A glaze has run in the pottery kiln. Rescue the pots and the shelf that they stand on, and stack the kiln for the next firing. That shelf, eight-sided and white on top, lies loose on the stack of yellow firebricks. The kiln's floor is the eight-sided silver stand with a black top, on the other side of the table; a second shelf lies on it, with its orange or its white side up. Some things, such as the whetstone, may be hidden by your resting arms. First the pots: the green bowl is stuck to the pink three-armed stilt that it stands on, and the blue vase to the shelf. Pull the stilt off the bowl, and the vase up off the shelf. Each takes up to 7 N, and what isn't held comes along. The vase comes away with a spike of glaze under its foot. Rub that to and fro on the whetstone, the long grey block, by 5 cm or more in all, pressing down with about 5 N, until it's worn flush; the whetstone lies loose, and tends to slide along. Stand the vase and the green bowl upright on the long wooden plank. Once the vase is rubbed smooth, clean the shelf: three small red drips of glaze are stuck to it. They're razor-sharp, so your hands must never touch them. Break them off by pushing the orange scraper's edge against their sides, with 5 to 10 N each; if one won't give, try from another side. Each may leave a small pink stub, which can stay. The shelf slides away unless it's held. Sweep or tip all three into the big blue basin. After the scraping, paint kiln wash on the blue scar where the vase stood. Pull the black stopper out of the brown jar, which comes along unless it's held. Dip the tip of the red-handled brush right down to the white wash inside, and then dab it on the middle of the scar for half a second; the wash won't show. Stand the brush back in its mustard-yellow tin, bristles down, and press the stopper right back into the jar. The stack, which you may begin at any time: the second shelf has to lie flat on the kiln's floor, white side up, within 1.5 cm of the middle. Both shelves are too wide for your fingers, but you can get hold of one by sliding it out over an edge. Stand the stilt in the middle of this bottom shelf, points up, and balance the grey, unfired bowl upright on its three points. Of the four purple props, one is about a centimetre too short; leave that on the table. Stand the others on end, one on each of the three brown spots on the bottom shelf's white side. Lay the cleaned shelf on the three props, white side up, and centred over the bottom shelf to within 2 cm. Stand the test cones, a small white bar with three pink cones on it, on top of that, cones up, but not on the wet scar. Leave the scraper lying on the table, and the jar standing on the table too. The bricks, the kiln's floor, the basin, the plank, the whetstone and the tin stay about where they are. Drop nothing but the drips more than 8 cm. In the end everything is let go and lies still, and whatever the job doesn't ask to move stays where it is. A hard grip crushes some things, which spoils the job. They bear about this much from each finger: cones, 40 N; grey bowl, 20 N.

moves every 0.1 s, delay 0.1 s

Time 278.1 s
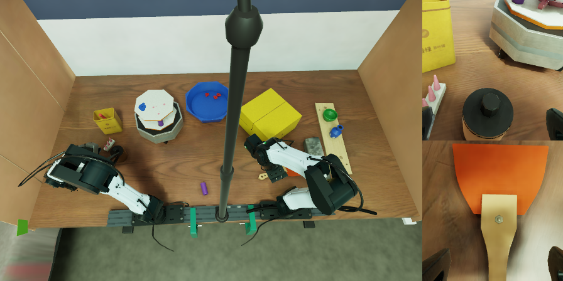C562 R571740342540590515532501405073 L395725358536541584593491464087

L504520499502502503500
L505519499502502503500
L505519500501502503500
L506519500501502502500
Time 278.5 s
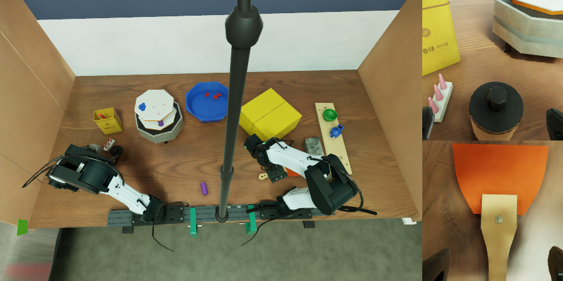C562 R571740342540590515532501405073 L394728358534542584593501462087

L506516500
L507513499500501497500
L507512499499500496500
L507511499499500496500
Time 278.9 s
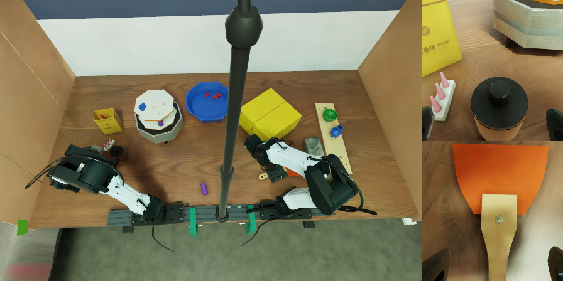C562 R571740342540590515532501405073 L394729358533542584592505462087

L506510499499500495500
L506509500499500495500
L505508500499500496500
L504505500500500497500
